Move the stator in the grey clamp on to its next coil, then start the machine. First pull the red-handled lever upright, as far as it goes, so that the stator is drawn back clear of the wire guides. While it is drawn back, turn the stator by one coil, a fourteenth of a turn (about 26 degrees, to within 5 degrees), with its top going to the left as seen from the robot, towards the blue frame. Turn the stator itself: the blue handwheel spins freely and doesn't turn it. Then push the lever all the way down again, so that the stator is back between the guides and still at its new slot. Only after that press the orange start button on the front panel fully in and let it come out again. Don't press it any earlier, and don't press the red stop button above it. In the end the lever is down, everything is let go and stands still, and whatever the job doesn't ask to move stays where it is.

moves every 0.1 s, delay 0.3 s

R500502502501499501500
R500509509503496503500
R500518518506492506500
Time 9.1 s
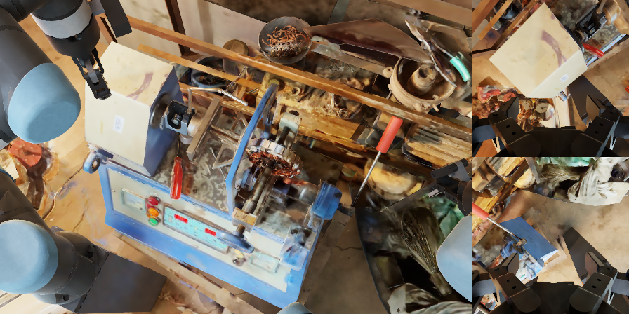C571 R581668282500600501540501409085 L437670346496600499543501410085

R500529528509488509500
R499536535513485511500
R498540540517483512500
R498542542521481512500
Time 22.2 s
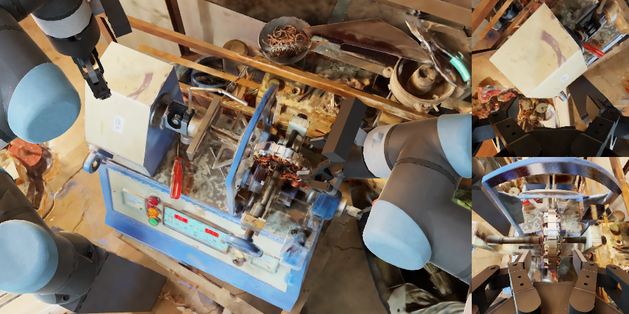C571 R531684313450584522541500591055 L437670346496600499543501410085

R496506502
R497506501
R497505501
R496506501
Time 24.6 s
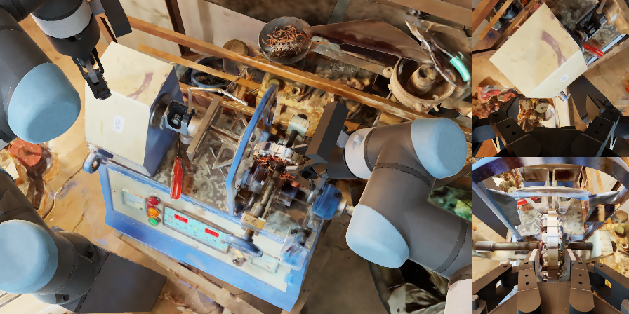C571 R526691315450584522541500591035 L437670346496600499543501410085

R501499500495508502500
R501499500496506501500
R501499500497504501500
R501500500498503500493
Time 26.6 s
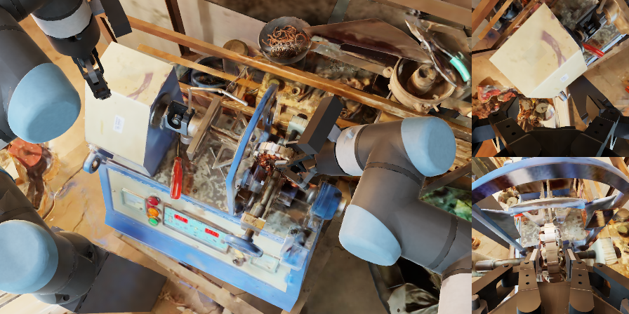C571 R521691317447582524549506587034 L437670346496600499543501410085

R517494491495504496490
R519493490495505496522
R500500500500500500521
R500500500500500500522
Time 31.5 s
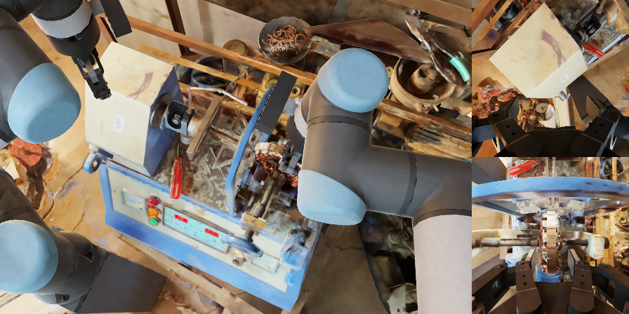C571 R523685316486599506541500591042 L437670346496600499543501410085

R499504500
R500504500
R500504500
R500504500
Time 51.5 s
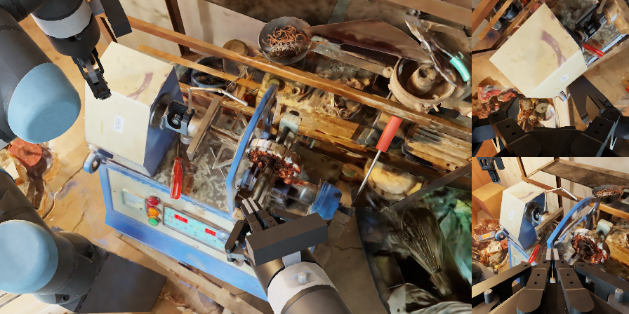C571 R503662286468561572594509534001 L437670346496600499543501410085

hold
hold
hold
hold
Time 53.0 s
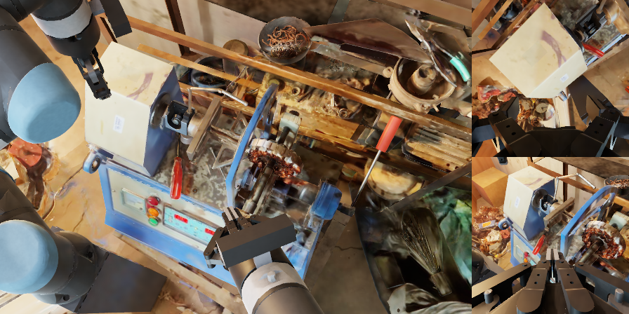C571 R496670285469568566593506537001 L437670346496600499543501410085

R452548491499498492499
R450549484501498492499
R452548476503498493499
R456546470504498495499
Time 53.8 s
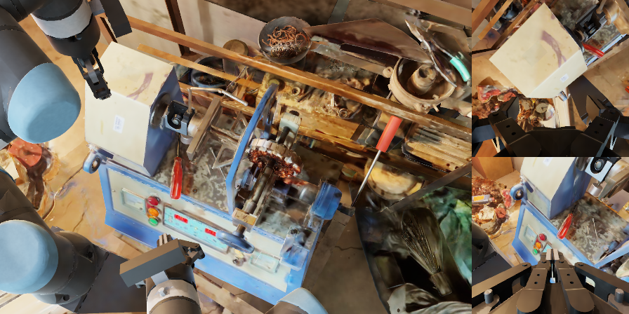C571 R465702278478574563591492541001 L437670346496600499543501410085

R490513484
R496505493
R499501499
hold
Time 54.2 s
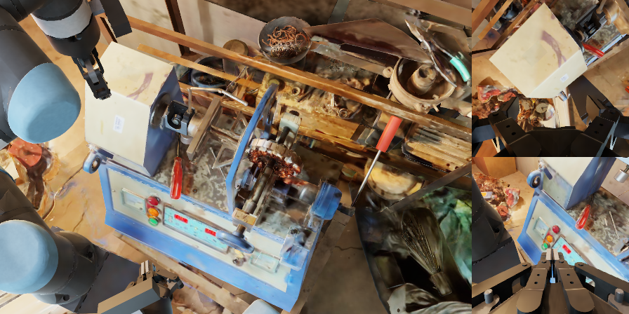C571 R456712268478571567590488542001 L437670346496600499543501410085

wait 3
R498501502501501501499
R494505507500503504499
R488511513499508509499
R483519520498512514499
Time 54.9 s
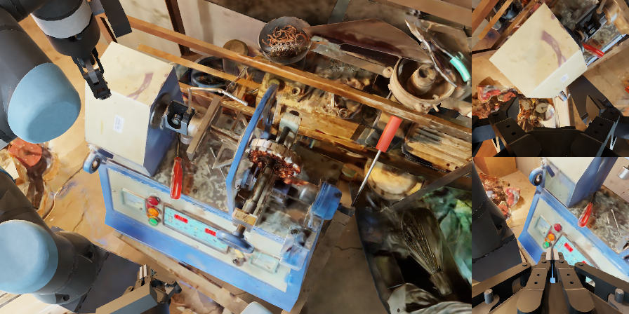C571 R456713267479571567590487542001 L437670346496600499543501410085

R479526525498515518499
R479533529498517521499
R480540530497519523499
R483547529496521525499
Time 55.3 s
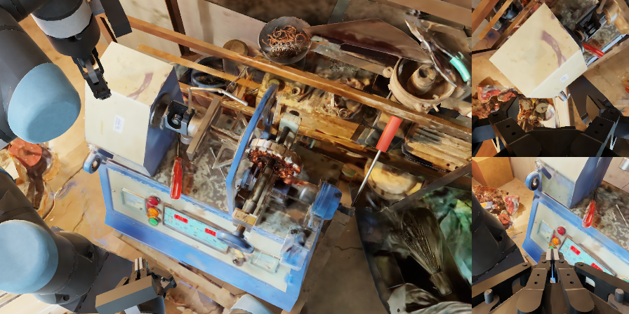C571 R451717272477569569595499533001 L437670346496600499543501410085

R487552527496521526499
R493555523496520527499
R499555519496519526499
R503553513496517524499
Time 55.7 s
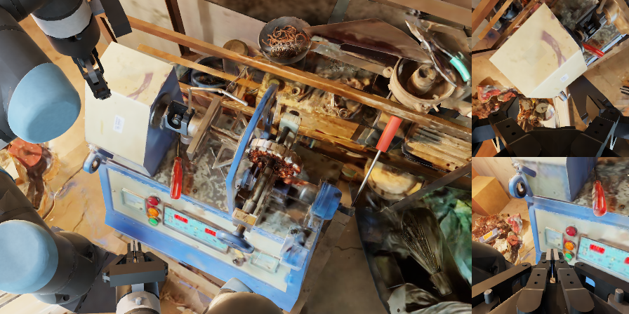C571 R445730281475565572596524512001 L437670346496600499543501410085

R506548509497515521499
R508541504497512518499
R508531502498509514499
R506520501498506509499
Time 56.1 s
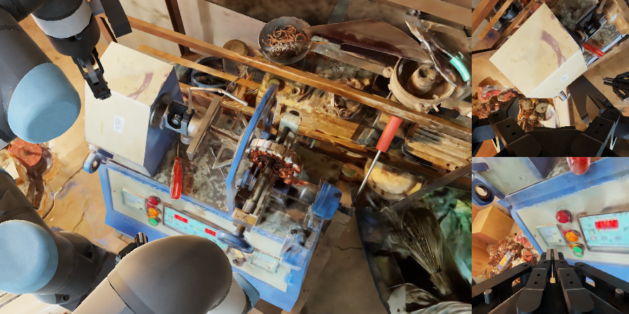C571 R444749288472559575583554488001 L437670346496600499543501410085

R503509501499503504499
R501503501
hold
hold
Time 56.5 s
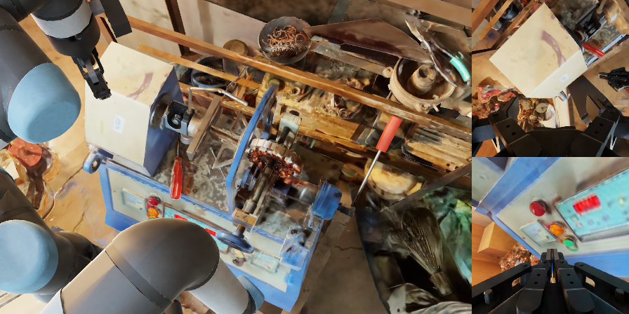C571 R447762289471556578569569477001 L437670346496600499543501410085

hold
R498503505501501499499
R496506510502502499499
R495508512503503499499
R496508511503503499499
R495509511503503498499
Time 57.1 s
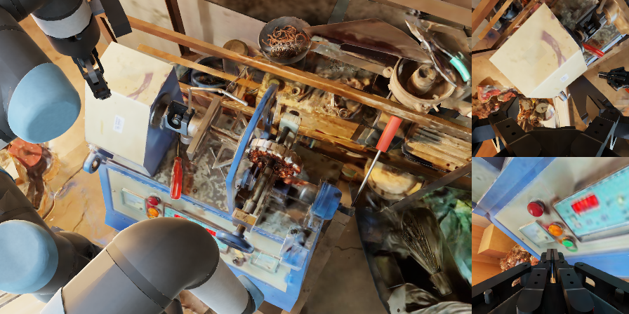C571 R446763290472556578568569476001 L437670346496600499543501410085

R495509512503503498499
R496506507
R497505506501502499499
R497505506501502499499
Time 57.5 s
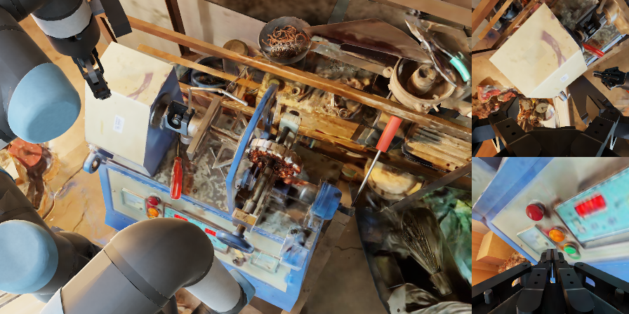C571 R445765295476553581568569476001 L437670346496600499543501410085

R496506508502502499499
R497506507502502499499
R497505505
R497504504501501499499
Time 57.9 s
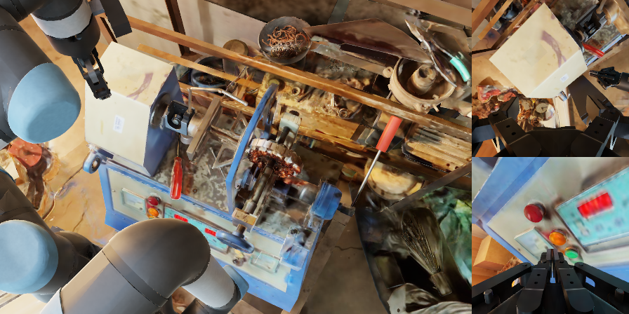C571 R444767298479552583568568475001 L437670346496600499543501410085

R497504504501501499499
R497504504502502499499
R498504504
R498503503
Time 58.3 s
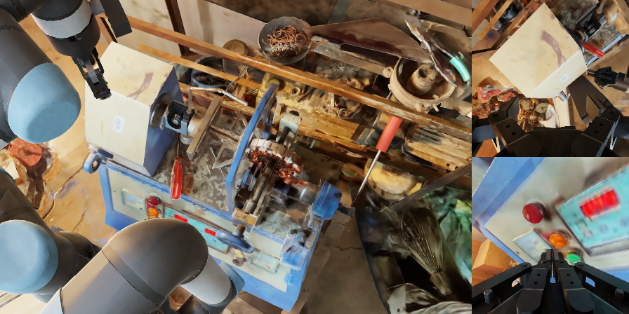C571 R443769301481550584569568475001 L437670346496600499543501410085

R498503503
R498503503501501499499
R499503503
R499503502
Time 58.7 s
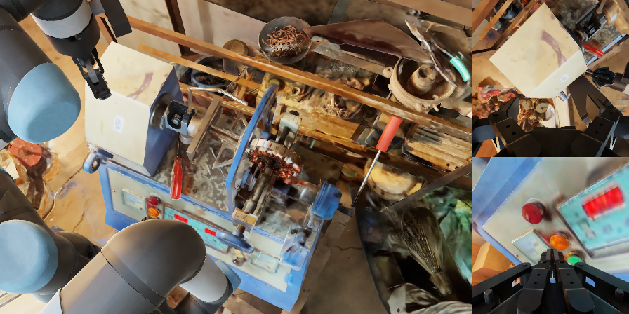C571 R442770302482549585568568475001 L437670346496600499543501410085

R500503502
R500502502
R501502502
R501502502
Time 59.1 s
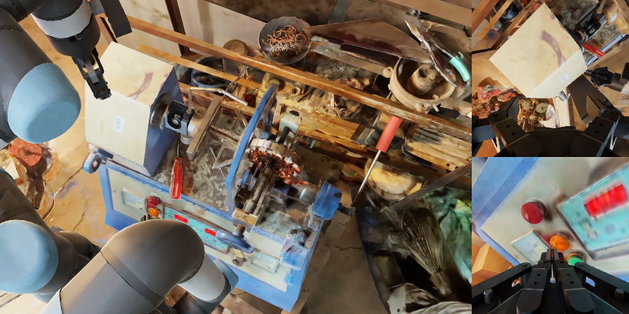C571 R442771303483549586569568475001 L437670346496600499543501410085

R501502502
R501501503
R501501502
R501501503
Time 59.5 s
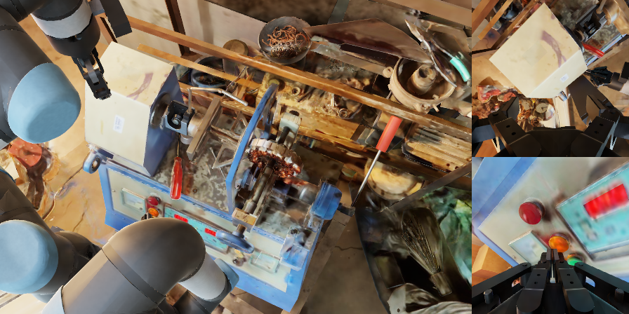C571 R442771304483549586569568475001 L437670346496600499543501410085

R501501502
R501501502
R501501502
R501501502
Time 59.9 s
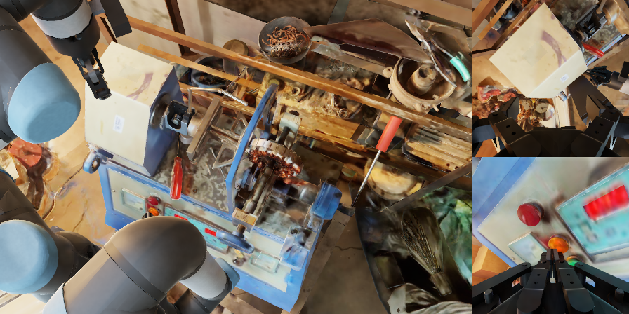C571 R442772305483549586569568475001 L437670346496600499543501410085

R501501502
hold
hold
hold
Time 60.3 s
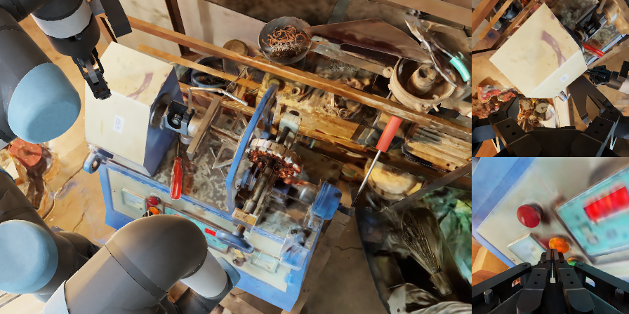C571 R443772305483549586569568475001 L437670346496600499543501410085

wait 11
R499499497
R497498493
R499495489499499500499
R501492488499498501499
R503489486498497502499
R502491490
R502491490498498501499
R502491490498497501499
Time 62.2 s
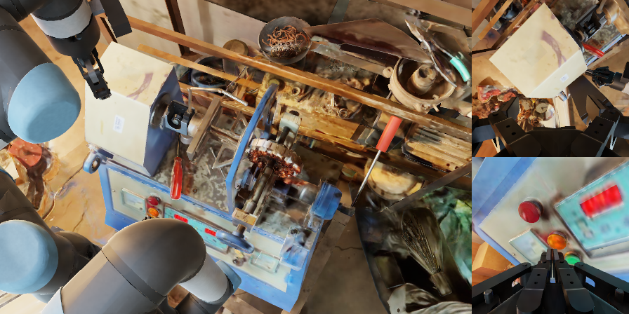C571 R443771302482550585569568475001 L437670346496600499543501410085

R503489487497496501499
R504489488498496502540
R504488488498497502540
R504488488498497502540
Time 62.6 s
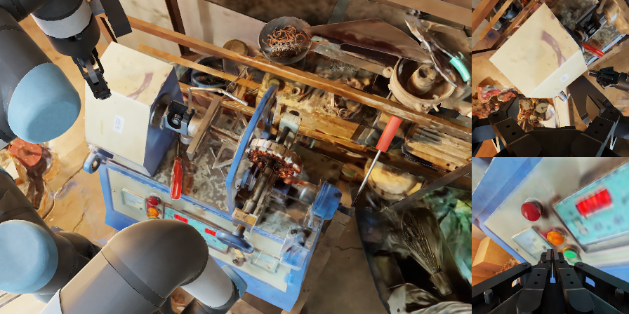C571 R444768297479552583569568475001 L437670346496600499543501410085

R504488487498497501540
R504488487498497501529
R504489488498497502517
R502492493498498502505
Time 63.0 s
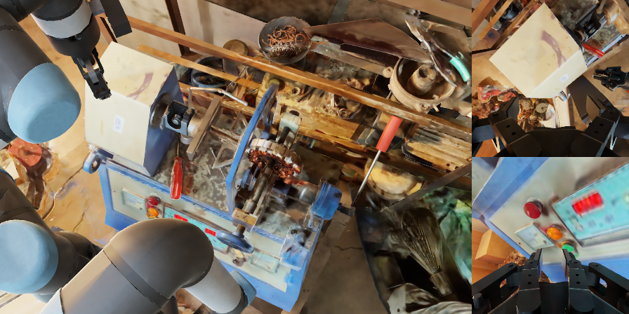C571 R446765293474554580569568476032 L437670346496600499543501410085

R500495498
R499496501
R499497500
R500497500
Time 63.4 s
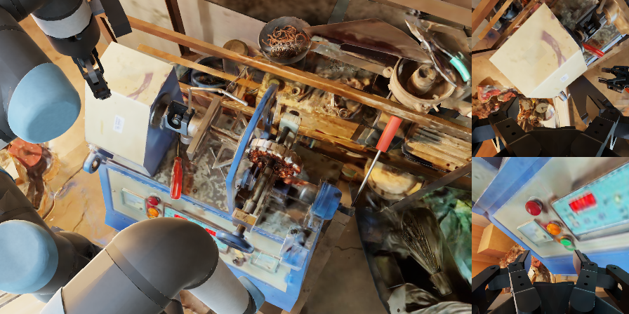C571 R447763289471556577568569476055 L437670346496600499543501410085

R499497500
R499498500
hold
hold
hold
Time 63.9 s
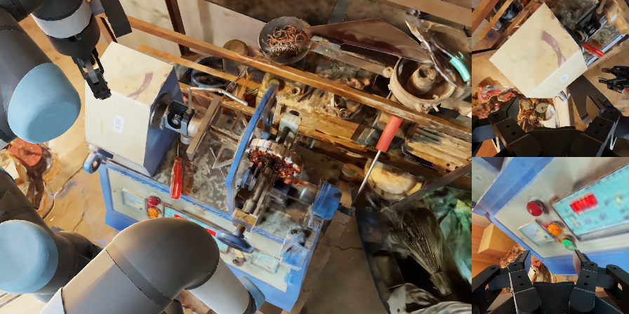C571 R447762289471556577568569476055 L437670346496600499543501410085

hold
hold
hold
hold
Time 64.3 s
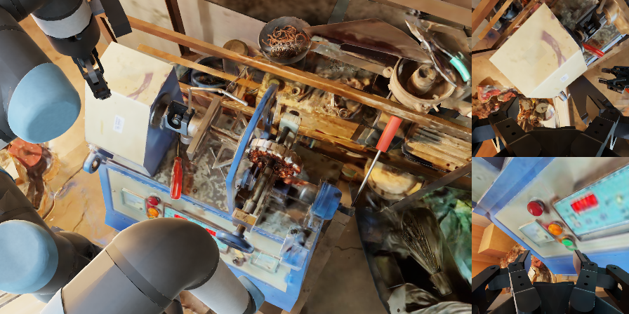C571 R447762289471556578568569476055 L437670346496600499543501410085

hold
hold
hold
hold
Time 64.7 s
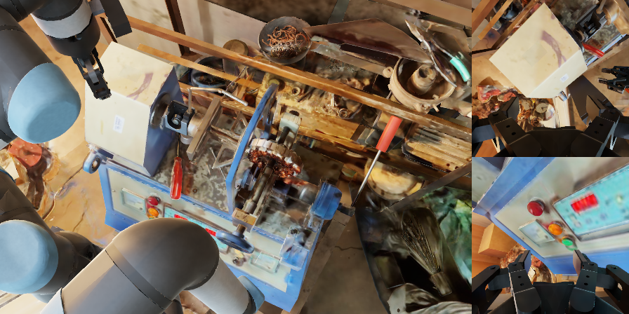C571 R447762289471556578568569476055 L437670346496600499543501410085

hold
hold
hold
hold
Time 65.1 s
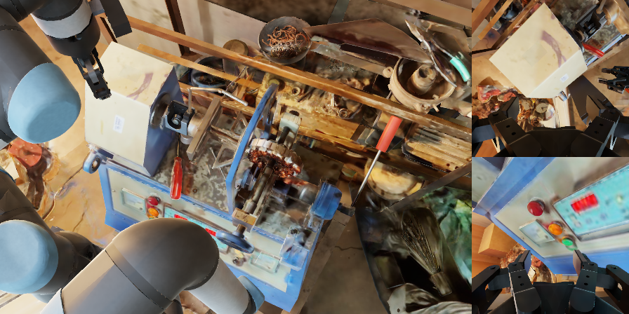C571 R447762289471556578568569476055 L437670346496600499543501410085

done
